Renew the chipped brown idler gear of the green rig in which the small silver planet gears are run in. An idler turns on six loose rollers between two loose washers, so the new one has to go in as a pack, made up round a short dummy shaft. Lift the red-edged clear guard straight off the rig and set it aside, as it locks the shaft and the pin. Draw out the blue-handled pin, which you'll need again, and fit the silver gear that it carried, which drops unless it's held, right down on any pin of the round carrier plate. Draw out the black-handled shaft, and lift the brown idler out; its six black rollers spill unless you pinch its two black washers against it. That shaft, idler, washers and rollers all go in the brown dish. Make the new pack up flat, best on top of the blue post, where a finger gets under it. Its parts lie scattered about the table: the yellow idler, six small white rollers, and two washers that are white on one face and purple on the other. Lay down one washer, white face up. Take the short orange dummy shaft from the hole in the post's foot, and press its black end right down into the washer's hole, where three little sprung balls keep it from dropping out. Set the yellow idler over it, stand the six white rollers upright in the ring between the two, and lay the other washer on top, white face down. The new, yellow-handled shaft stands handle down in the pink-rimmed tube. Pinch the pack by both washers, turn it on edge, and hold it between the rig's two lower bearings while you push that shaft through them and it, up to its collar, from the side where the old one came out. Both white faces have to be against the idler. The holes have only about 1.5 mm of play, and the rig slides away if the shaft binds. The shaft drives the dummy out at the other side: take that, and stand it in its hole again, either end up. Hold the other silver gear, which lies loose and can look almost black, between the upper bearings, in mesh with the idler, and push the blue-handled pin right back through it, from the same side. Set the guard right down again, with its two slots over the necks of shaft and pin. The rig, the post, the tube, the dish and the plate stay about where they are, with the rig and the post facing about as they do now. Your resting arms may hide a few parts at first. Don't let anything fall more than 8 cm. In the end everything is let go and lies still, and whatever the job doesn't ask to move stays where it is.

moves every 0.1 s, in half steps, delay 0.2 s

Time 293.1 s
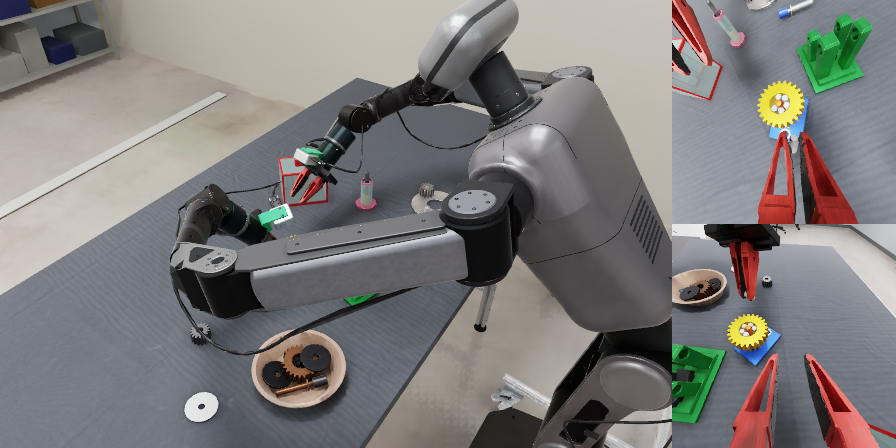C539 R476689511440558445428491569029 L467696474547578541537525411009

L496498502
hold
hold
hold
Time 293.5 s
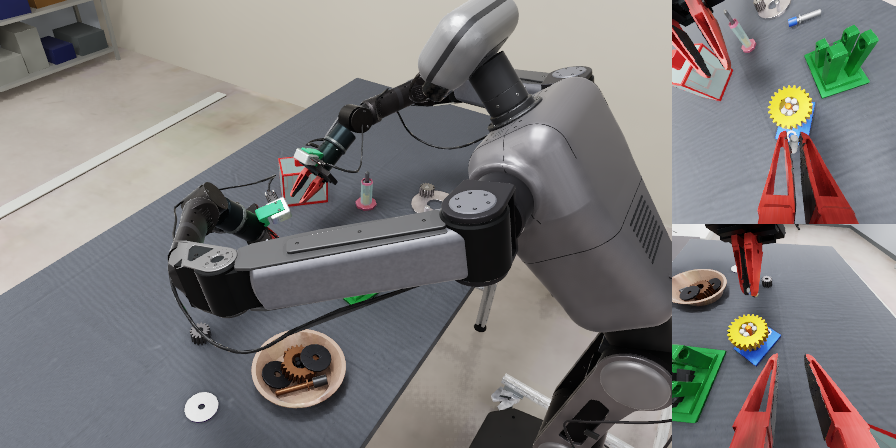C539 R476689511440558445428491569029 L466694476548576544540526412009

hold
L502500504502500498491
L517500508505496487491
L534502517509492475491
L545508521510486465491
L547510523511480457491
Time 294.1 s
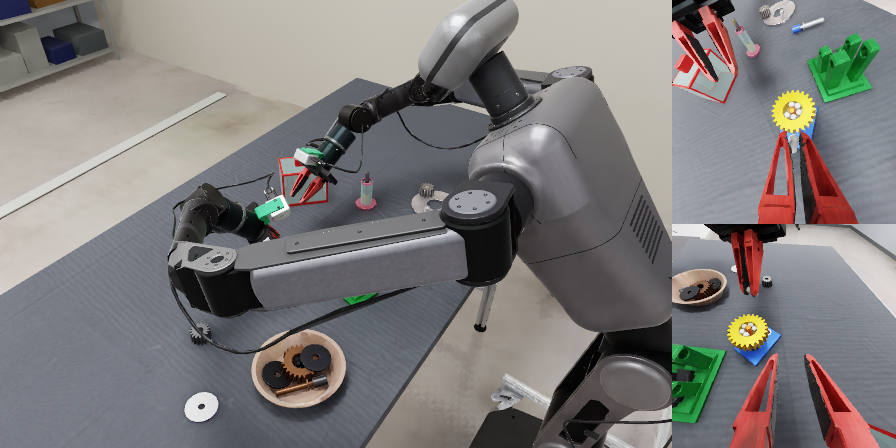C539 R476689511440558445428491569029 L468693477551571548543527414009

L543510526513476452491
L533512527511472453491
L521516524507470455491
L510520521506472459491
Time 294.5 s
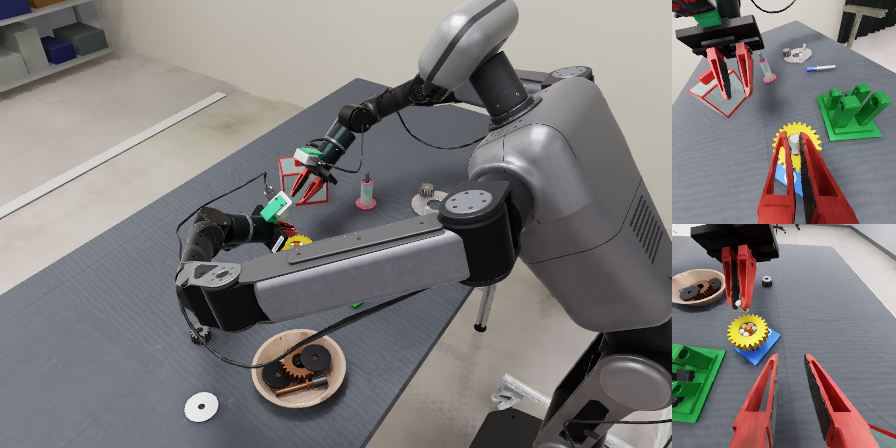C539 R476689511440558445428491569029 L475692483561549563563520424009

L504522516502474466491
L501522512499478474491
L503518506498488484491
L504510502499496492491
